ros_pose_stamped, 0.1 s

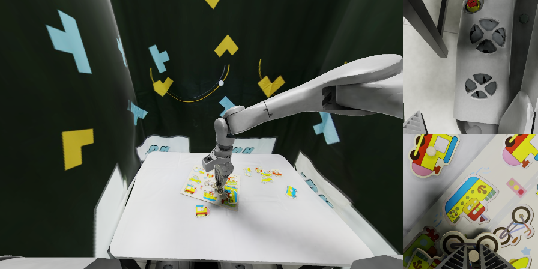R 299 -73 56, -1 0 -100, 90 44 0, 11. L -117 216 -151, 24 -1 -97, 12 -99 4, 119. Base. Camera -118 24 598, 86 -1 -51, -1 -100 1
right_pose: {position: {x: 0.2987, y: -0.0735, z: 0.0556}, orientation: {x: -0.529, y: -0.848, z: 0.000, w: 0.004}}
right_gripper: {position: 0.0105}
left_pose: {position: {x: -0.1167, y: 0.2156, z: -0.1512}, orientation: {x: 0.991, y: 0.062, z: 0.121, w: 0.014}}
left_gripper: {position: 0.1187}
base: {forward: 0.0000, left: 0.0000, turn_left: 0.000}

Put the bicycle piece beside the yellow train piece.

right_pose: {position: {x: 0.2927, y: -0.0561, z: 0.0573}, orientation: {x: -0.527, y: -0.850, z: -0.001, w: 0.001}}
right_gripper: {position: 0.0000}
left_pose: {position: {x: -0.1167, y: 0.2155, z: -0.1511}, orientation: {x: 0.991, y: 0.062, z: 0.121, w: 0.014}}
left_gripper: {position: 0.1193}
